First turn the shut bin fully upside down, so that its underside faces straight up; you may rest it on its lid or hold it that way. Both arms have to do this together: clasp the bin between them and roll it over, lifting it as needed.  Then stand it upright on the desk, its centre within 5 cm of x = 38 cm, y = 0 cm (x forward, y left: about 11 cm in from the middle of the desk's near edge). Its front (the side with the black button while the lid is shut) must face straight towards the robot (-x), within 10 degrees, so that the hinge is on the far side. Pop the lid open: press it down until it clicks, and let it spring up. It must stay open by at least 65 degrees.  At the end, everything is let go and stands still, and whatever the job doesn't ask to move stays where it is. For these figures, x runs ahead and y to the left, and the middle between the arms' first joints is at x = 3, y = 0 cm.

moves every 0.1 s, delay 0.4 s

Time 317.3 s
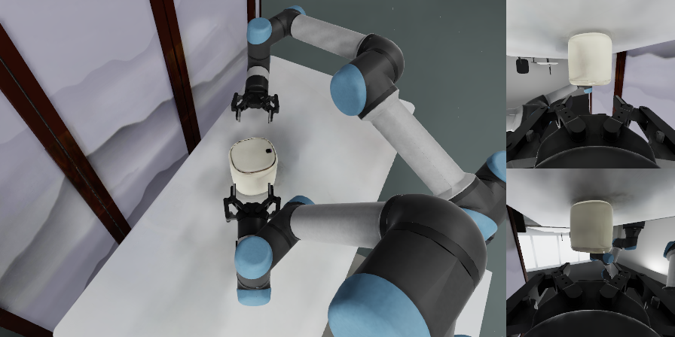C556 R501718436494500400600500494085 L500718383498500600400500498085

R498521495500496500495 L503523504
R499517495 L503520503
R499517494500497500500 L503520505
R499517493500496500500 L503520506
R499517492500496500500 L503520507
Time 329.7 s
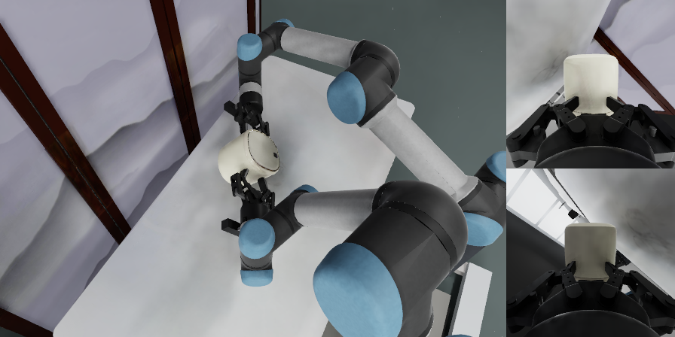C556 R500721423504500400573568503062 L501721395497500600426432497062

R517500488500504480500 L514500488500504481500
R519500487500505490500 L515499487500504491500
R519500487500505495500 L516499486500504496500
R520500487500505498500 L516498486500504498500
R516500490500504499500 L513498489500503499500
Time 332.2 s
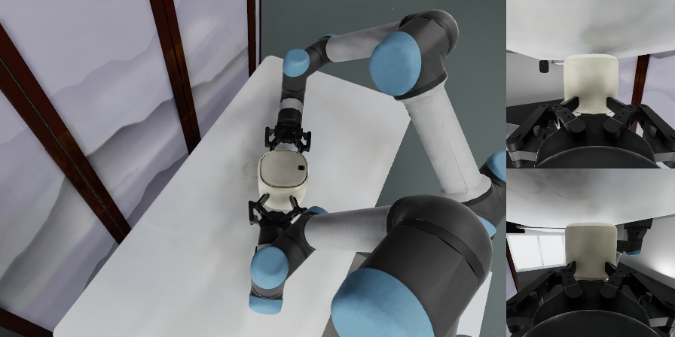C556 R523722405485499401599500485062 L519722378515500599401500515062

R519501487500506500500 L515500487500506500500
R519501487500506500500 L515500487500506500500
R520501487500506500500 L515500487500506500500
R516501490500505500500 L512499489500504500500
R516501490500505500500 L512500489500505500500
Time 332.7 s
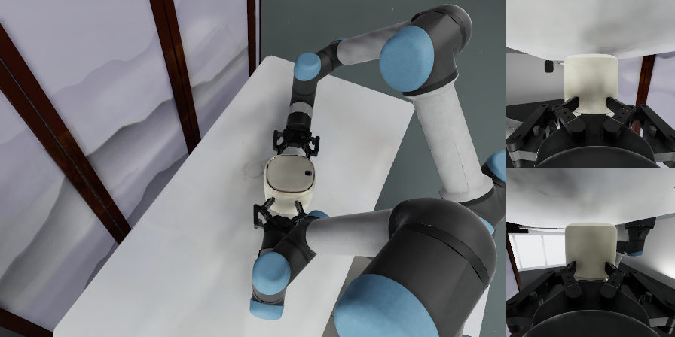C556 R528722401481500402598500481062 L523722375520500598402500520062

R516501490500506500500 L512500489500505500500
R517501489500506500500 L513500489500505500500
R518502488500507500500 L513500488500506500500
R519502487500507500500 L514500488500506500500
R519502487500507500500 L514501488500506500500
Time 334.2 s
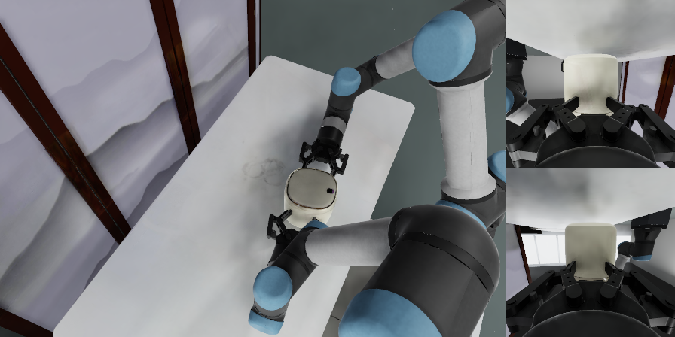C556 R544723390464500407593500464062 L534724364536500593407500536062

R515503490500508500500 L509503492500507500500
R515504490500509500500 L509503492500508500500
R516504490500509500500 L509504492500509500500
R516505489500510500500 L509505492500509500500
R516505490500510500500 L508505493500509500500
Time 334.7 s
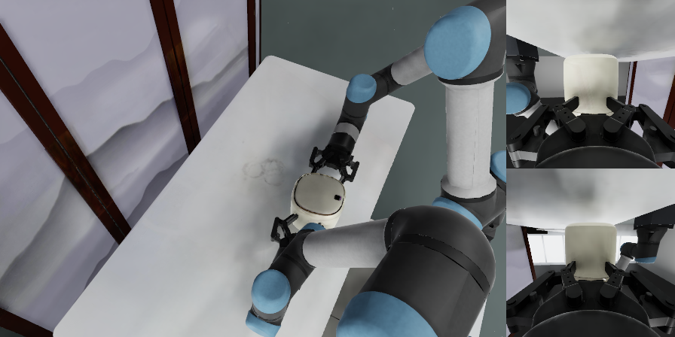C556 R550724386457500410590500457062 L538724361543500590410500543062

R515504490500509499500 L508504493500509500500
R514504491500509499500 L507504494500508500500
R510503494500506500500 L505503495500506500500
R508504495500506500500 L504504496500506500500
R507505496500506500500 L503505497500505500500
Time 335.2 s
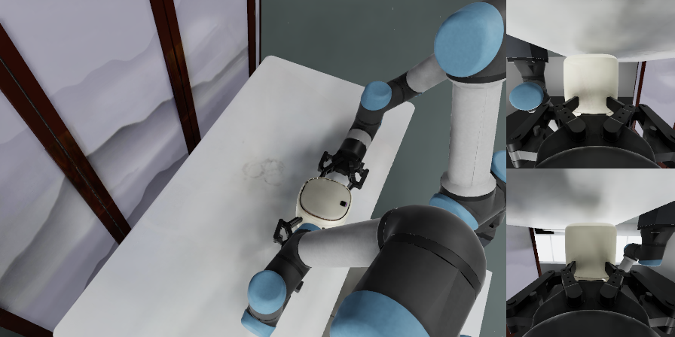C556 R555725382450500414586500450062 L541725359551500586414500551062

R507506496500506500500 L503505498500505500500
R507506496500506500500 L503506498500505500500
R506506496500506500500 L503505498500505499500
R506505497500506500500 L502505498500505499500
R505505497500505500500 L502505499500505499500
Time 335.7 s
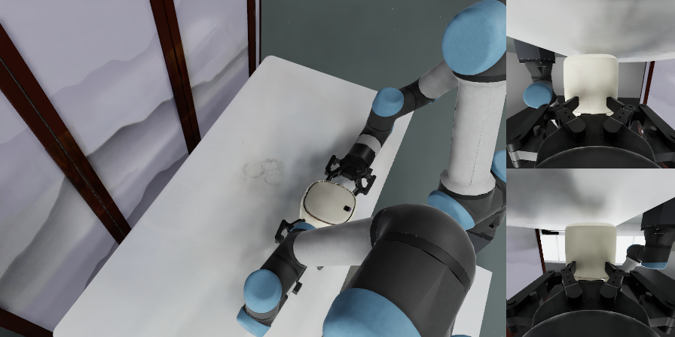C556 R558726380444500417583500444062 L542726357556500583417500556062

R505504498500505500500 L502504499500504500500
R504504498500504500500 L501504499500504500500
R504504499500504500500 L501504499500503500500
R503504499500504500500 L501503499500503500500
R503503499500503500500 L501503500
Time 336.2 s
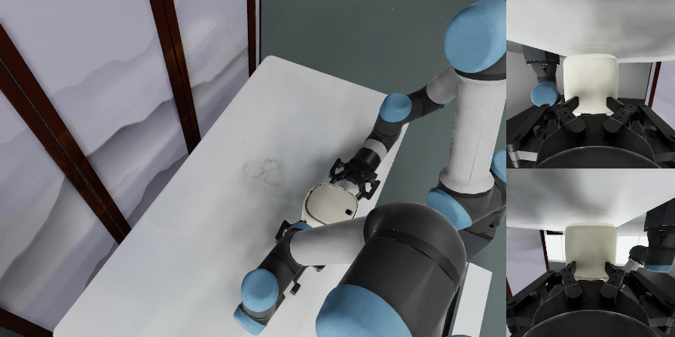C556 R560728378440500420580500440062 L543728356561500579421500561062

R503503500500503500500 L501503500500503499500
R502502500 L501502500
R501503501 L500503500
R501503501 L500503500
R500504502 L500504500
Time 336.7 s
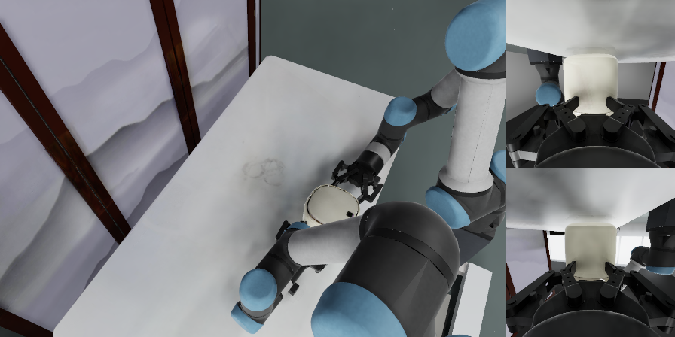C556 R561729377437500422578500437062 L544729356563500577423499563062

R500504502 L500504501
R500505502 L500504501
R500505502 L500504501
R500505502 L500504501
R500505501 L500504501
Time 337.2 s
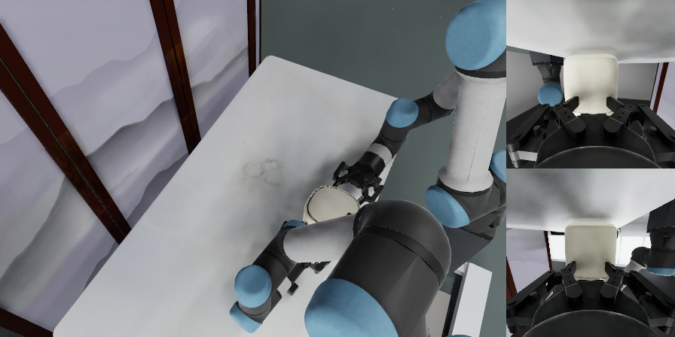C556 R562730377436500423577500436062 L544730356565500576424500565062

R500504501 L500503501
R500503501 L500502500
R500502501
R500502502
R500501502
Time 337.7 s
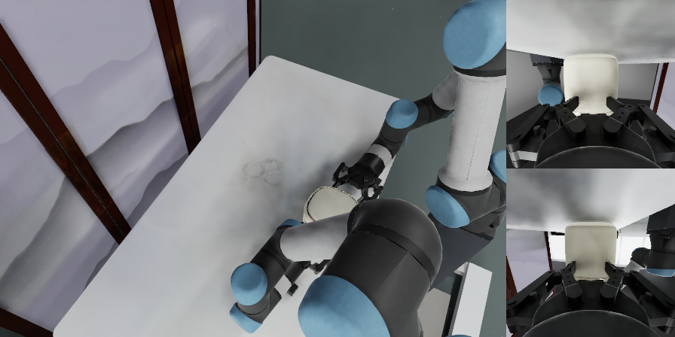C556 R562731377436500423577501436062 L544731356565500576424500565062

hold
hold
hold
hold
R498500502500497500500 L501500499500496500500
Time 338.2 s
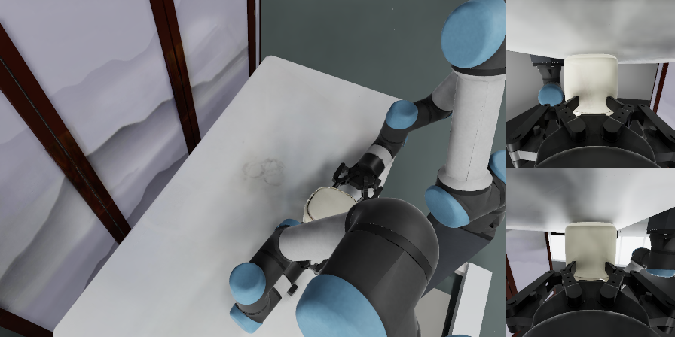C556 R562732377436500423577500436062 L544732356565500576424500565062

R497500503500493500500 L503500498500493500500
R500499506501493499500 L499500493500493500500
R503499509502494498500 L495500489500494500500
R507498511502496498500 L491499485500496499500
R509498512503498498500 L489499484
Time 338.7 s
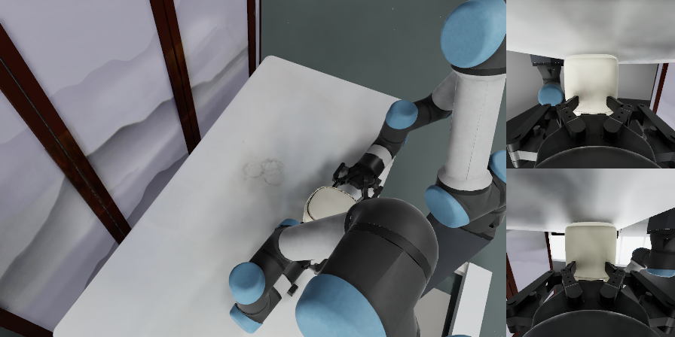C556 R562732377436500423577500436062 L544732356564500577423500564062

R510496513507499494500 L488498482
R510494514512499491500 L487498481
R509493513514500490500 L487498483
R509489511517500487500 L488496484
R508486509520500485500 L488495485
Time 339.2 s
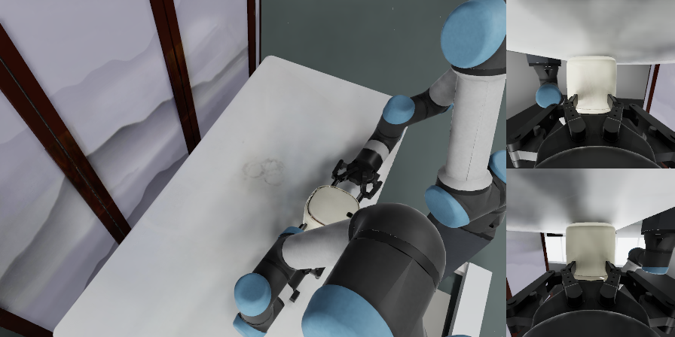C556 R563731380440502420580500440062 L542732353560500580420500560062

R507487507517500487500 L491495488
R506485504517500487493 L492493491500500501523
R505484502517500488493 L494492493501500501523
R504483500516500488493 L495490495501500501523
R503486499513500490490 L497492496501500501523
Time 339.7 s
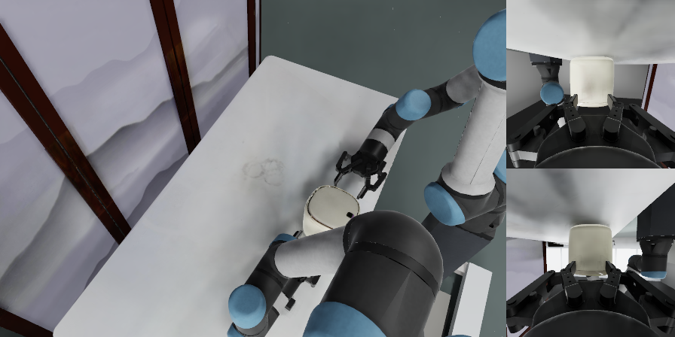C556 R565729383442520421580500441062 L539731348560499580420501560062

R502485498513500490500 L497489497500500501515
R502483497514500490500 L498487498
R503481496515500489500 L498484498
R502484496513500491500 L499487498
R503483495513500491500 L499484499
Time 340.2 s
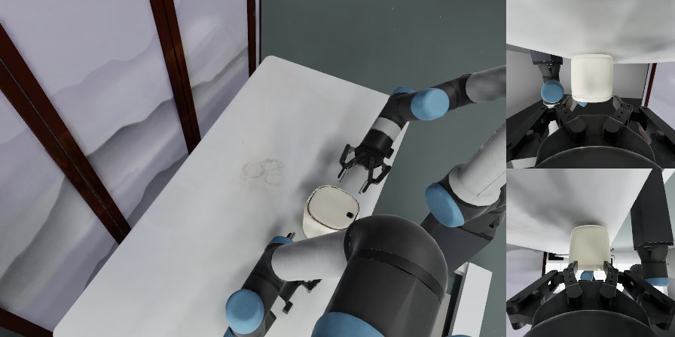C556 R567724384445540426580500440055 L537729345560499580420501560085

R503482495513500491500 L500483499
R503480495514500490500 L500480499
R503480495513500491500 L500481499
R502485497510500493500 L500485499
R501489498507500495500 L500489500
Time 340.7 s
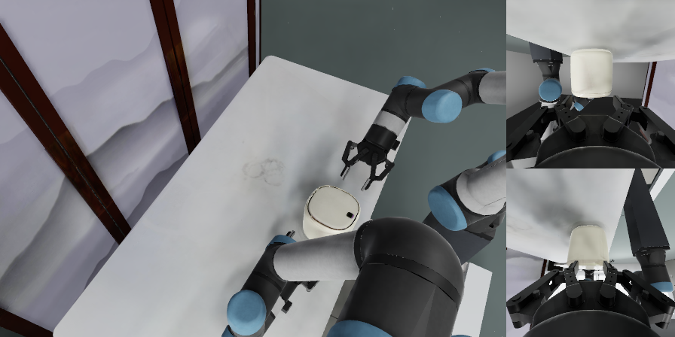C556 R568720383450555433580500440052 L537726345560500580420500560085

R500493499504499498500 L499493500
R500496500 L499495500
R500497500 L499497500
L499497500
L499498500
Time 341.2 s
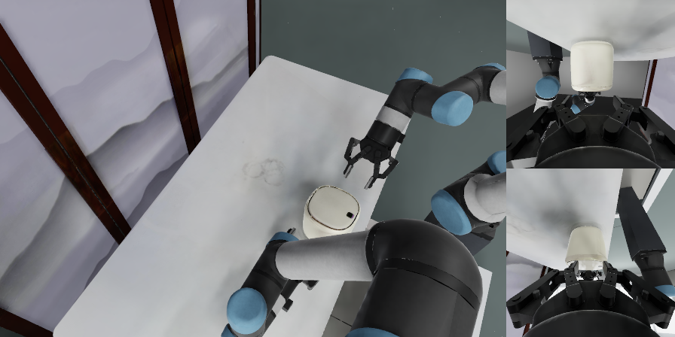C556 R569715382455566439580500440052 L537721345560500580420500560085

L499498500
L500498500
hold
hold
hold
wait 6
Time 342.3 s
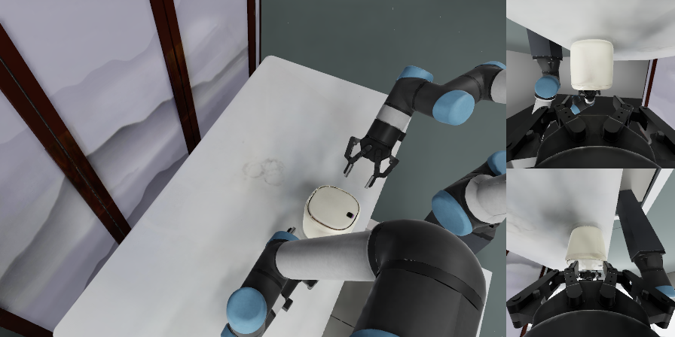C556 R569714382456567440581500441052 L537721345560500580420500560085

hold
R499500494503500496500
R499500488507499493500
R498499483510498490500
R498499485509498491500
R498498483510498490500
R498498482511497489500
R498498481512497488500
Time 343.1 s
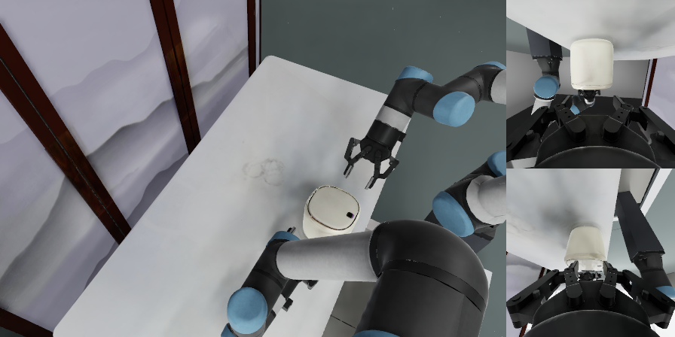C556 R569714381458569441581499441052 L537720345560500580420500560085

R498498484511497490500
R498498483511497489500
R498498482512497489500
R498498480513497487500
R498498485511498490500
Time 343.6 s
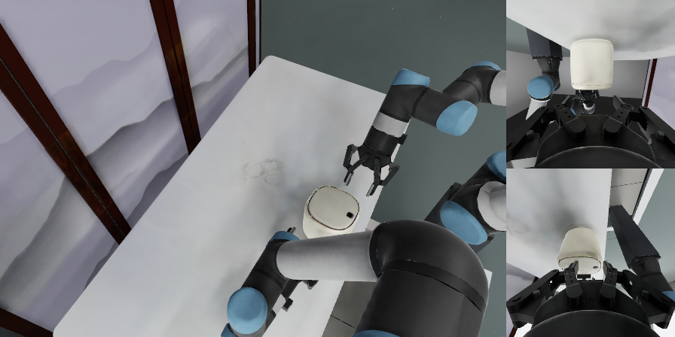C556 R568714375468579448582496443052 L537720345560500580420500560085

R498499484512498489500
R498499483513497488500
R498499483513497487500
R498499482514496486500
R498500482514496486500
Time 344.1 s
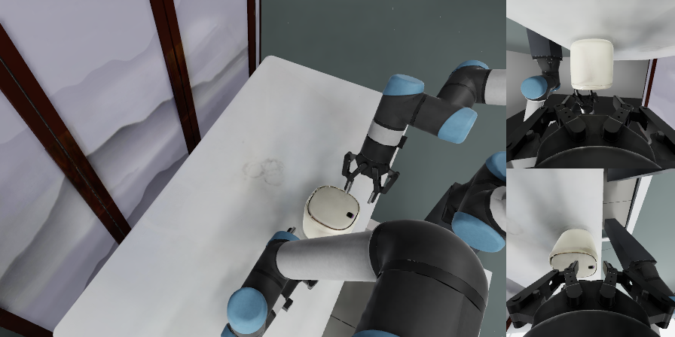C556 R568714370479588457584493446052 L537720345560500580420500560085

R498500483514496486500
R499500487511497489500
R499501488511497489500
R499502489512497489500
R499502489512497488500
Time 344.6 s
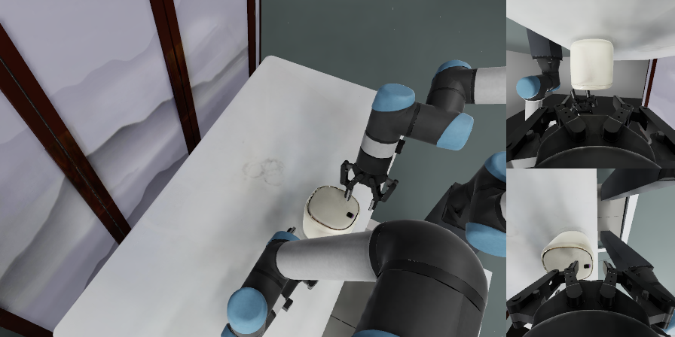C556 R568713365493595470584489447052 L537720345560500580420500560085

R499502491511498489500
R499504492508498491500
R500505493506499494500
R500506493505499495500
R500506494504499496500
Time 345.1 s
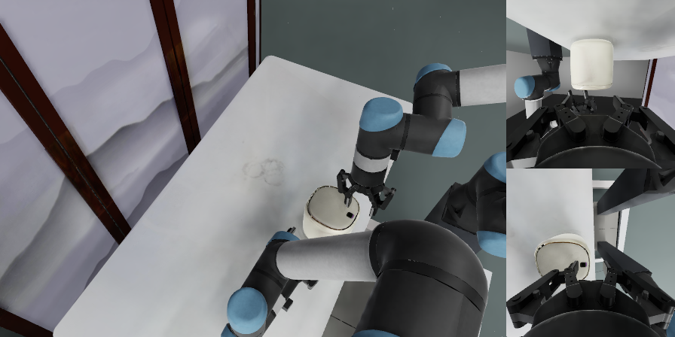C556 R568714361506598482585486449052 L537720345560500580420500560085

R500506494503499497500
R499506495503499497500
R499505496502500498500
R499504497
R499504498
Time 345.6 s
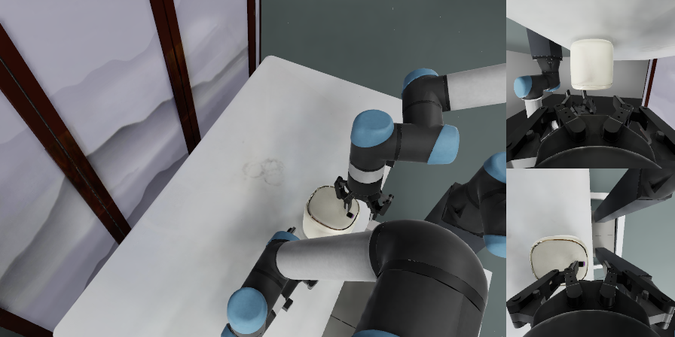C556 R568715359512599489584483449052 L537720345560500580420500560085

R499504499
R499504499
R500505500
R500505500
R501505500
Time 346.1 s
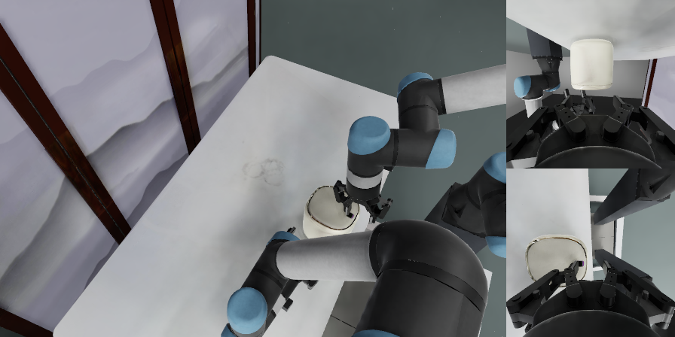C556 R568717357514598491584483449052 L537720345560500580420500560085

R501505500
R501505500
R500506500
R500506500
R500506500
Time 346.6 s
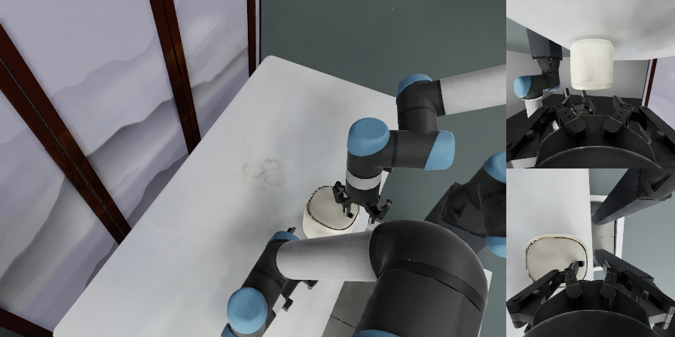C556 R567717357514599491584483449052 L537720345560500580420500560085

R501506500
R501505500
R501504500
R501503500
R501503500
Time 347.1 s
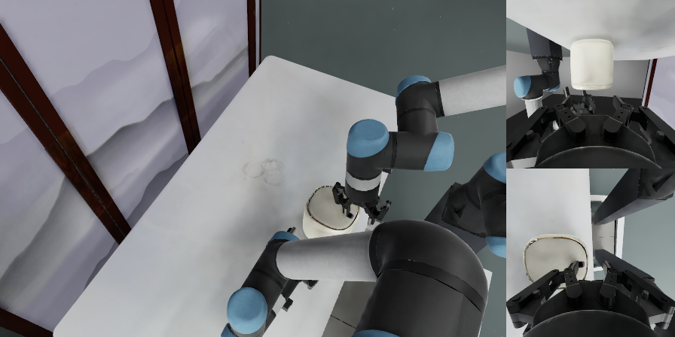C556 R567719357514599491584483449052 L537720345560500580420500560085

R501503500
R501502500
hold
hold
hold
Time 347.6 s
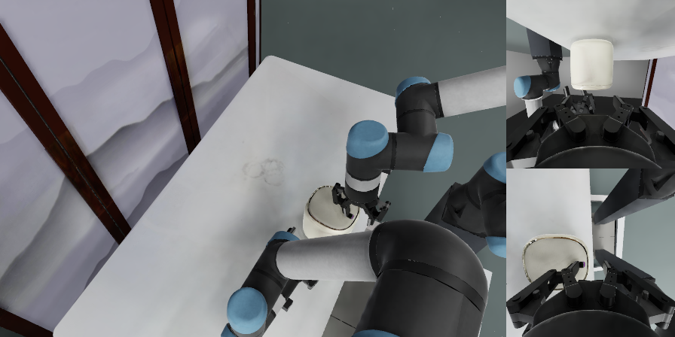C556 R567719357514599491584483449052 L537720345560500580420500560085

hold
R501494500
R500488500
R500482500
R500478500
R499475500
R499473500
R499473500
R499474500
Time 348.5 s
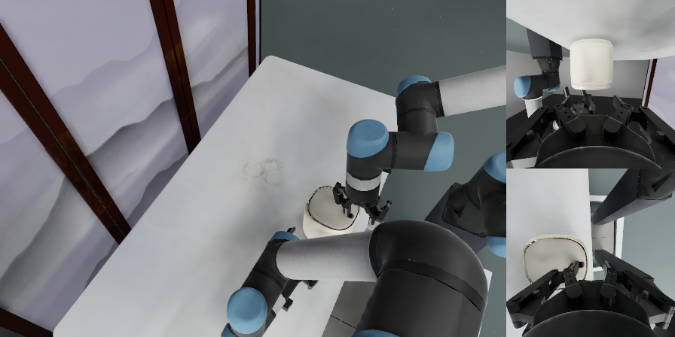C556 R568718357515598491584482449052 L537720345560500580420500560085

R501474499500500500533
R503475497500500500533
R505474496500500500533
R506474495500500501533
R507474494500500501526
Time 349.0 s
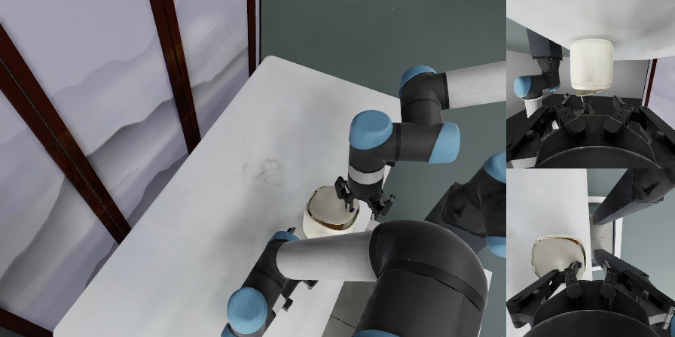C556 R568712357515598491584482449052 L537720345560500580420500560085

R507474494500499501512
R508474494
R508474494
R506479495
R504484497
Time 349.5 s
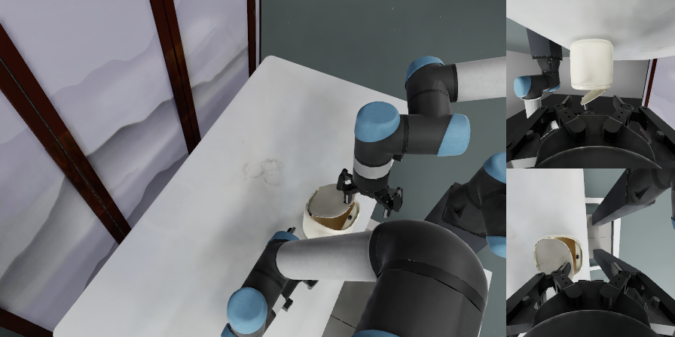C556 R570704356515598491584482449085 L537720345560500580420500560085

R502490498
R500493498
R499495499
R499496499
R499496499
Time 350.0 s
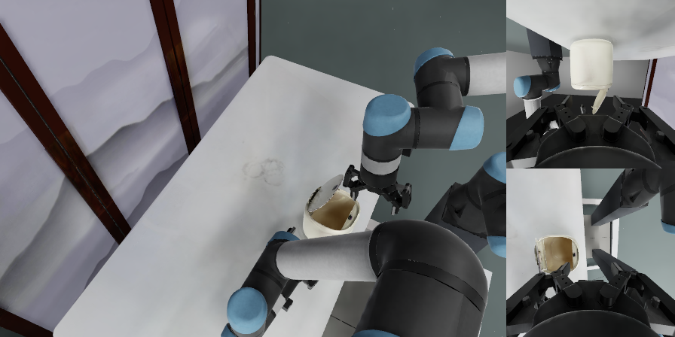C556 R572699355515598491584482449085 L537720345560500580420500560085

R499496499
R499496499
R499497499
R499497499
R499498500
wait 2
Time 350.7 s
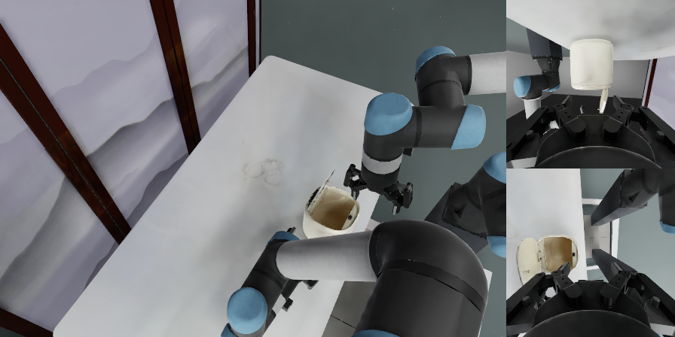C556 R572698355515598491584482449085 L537720345560500580420500560085

hold
hold
hold
hold
hold
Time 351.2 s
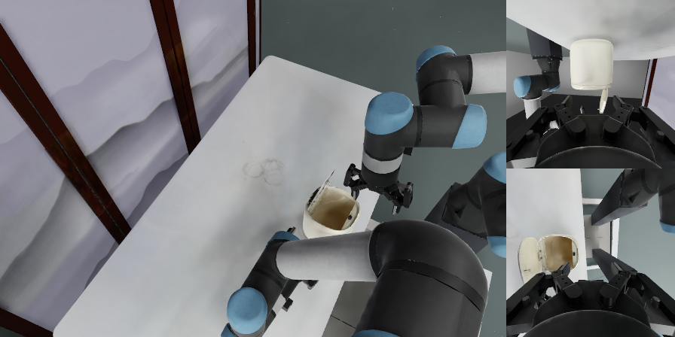C556 R572697355515598491584482449085 L537720345560500580420500560085

hold
hold
hold
hold
hold
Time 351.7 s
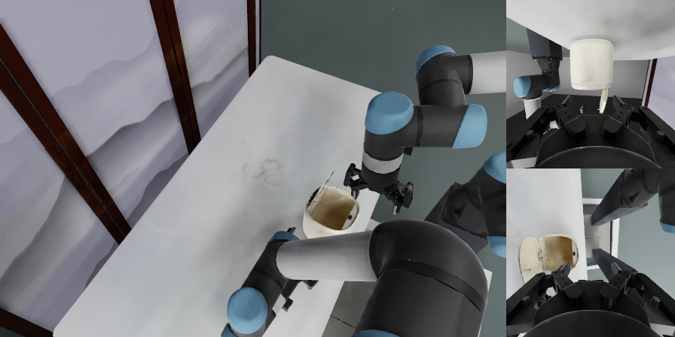C556 R572697355515598491584483449085 L537720345560500580420500560085

hold
hold
hold
hold
hold
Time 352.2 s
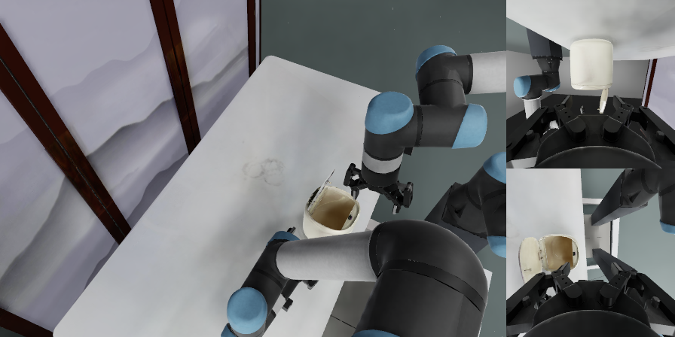C556 R572697355515598491584483449085 L537720345560500580420500560085

done
